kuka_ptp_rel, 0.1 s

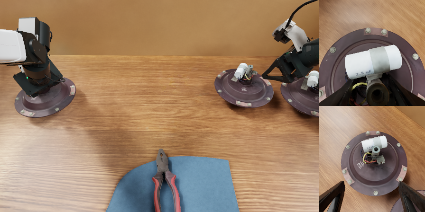R joints -16 118 99 -51 -33 -55, 479 -292 158, 44 44 -79, 71 -71 0, 72. L joints 8 117 81 -24 -22 -35, 475 376 87, 41 43 -81, 75 -66 3, 39. Camera 1 -1 531, 67 3 -74, 3 -100 -1

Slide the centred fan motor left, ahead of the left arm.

R: GRIP(72.2)
L: PTP_REL {A1 1.67, A2 0.63, A3 0.41, A4 0.25, A5 1.26, A6 1.24}
L: GRIP(0.0)
